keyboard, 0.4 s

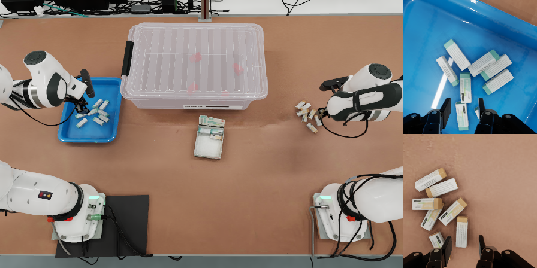R 543 986 445, -1 100 2, 97 0 24, 42. L -532 976 489, 1 100 -1, 39 -1 -92, 42. Camera 1040, -1 94 35, 100 1 0

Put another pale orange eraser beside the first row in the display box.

R> s1
